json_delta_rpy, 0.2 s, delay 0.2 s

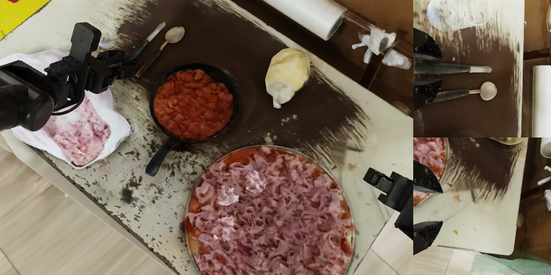R 577 -123 138, 44 15 -88, 10 -99 -11, 41. L 592 527 18, 79 -4 -62, -6 -100 -1, 29. Camera 212 60 913, 32 19 -93, 52 -86 0

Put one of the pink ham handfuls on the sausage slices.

{"right": {"grip": 0.40}, "left": {"position": {"x": -11.4, "y": 0.9, "z": 18.7}, "rotation": {"roll": -0.1, "pitch": 0.7, "yaw": 0.0}, "grip": 0.31}}
